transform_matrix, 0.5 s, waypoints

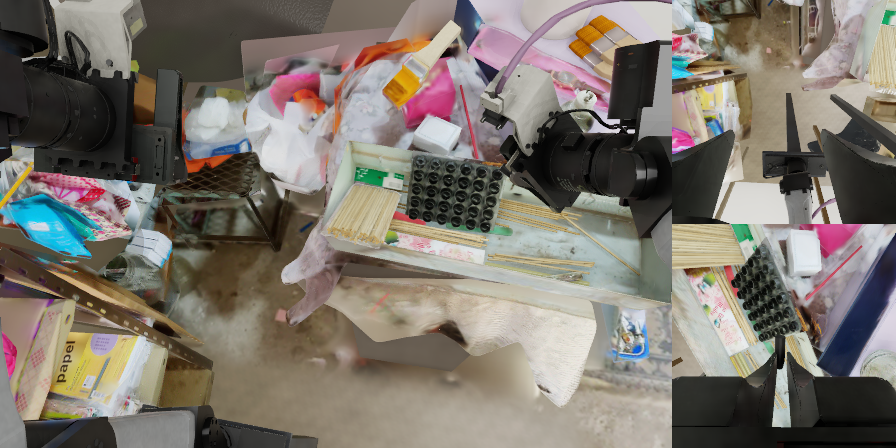R 377 -128 198, 46 53 -72, 86 -48 20, 9. L 272 280 310, 49 2 -87, 2 -100 -1, 87. Camera 58 0 716, 39 14 -91, 17 -98 -8
right matrix: 0.239 0.855 0.460 0.377 0.703 -0.479 0.525 -0.128 0.670 0.198 -0.716 0.198; gripper: 0.009
left matrix: 0.871 0.021 0.491 0.272 0.011 -1.000 0.023 0.280 0.492 -0.014 -0.871 0.310; gripper: 0.087

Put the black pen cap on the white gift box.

right matrix: 0.579 0.659 0.480 0.465 0.547 -0.750 0.371 -0.054 0.605 0.047 -0.795 0.168; gripper: 0.002
left matrix: 0.870 0.020 0.492 0.272 0.011 -1.000 0.023 0.280 0.493 -0.014 -0.870 0.310
